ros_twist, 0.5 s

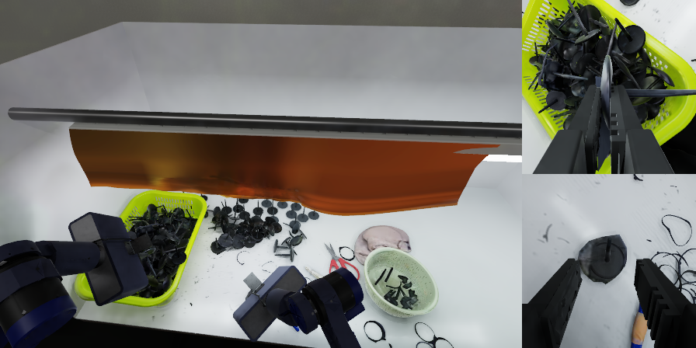R 560 8 81, 46 23 -85, 66 -73 16, 30. L 594 263 210, 55 -5 -84, -73 -52 -45, 5. Base. Camera 292 -1 698, 76 0 -65, -1 -100 0

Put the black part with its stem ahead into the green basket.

right_twist: {linear: {x: 0.001, y: 0.000, z: 0.001}, angular: {x: 0.00, y: 0.00, z: 0.00}}
right_gripper: {position: 0.028}
left_twist: {linear: {x: 0.066, y: 0.136, z: -0.082}, angular: {x: 0.07, y: -0.45, z: -0.16}}
left_gripper: {position: 0.000}
cmd_vel: {linear: {x: 0.000, y: 0.000}, angular: {z: 0.005}}
